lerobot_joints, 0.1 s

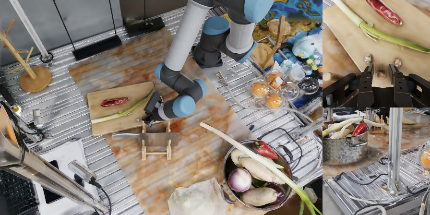R joints -230 -64 128 -164 -124 72, 317 -379 47, -33 -47 -82, -82 58 0, 29. Camera 787 -430 1036, -45 11 -89, 17 98 4
{"j1.pos": -229.8, "j2.pos": -63.8, "j3.pos": 127.7, "j4.pos": -163.7, "j5.pos": -123.7, "j6.pos": 72.4, "grip.pos": 34}

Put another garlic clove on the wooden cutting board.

{"j1.pos": -227.1, "j2.pos": -68.1, "j3.pos": 127.1, "j4.pos": -157.4, "j5.pos": -124.1, "j6.pos": 75.3, "grip.pos": 34}
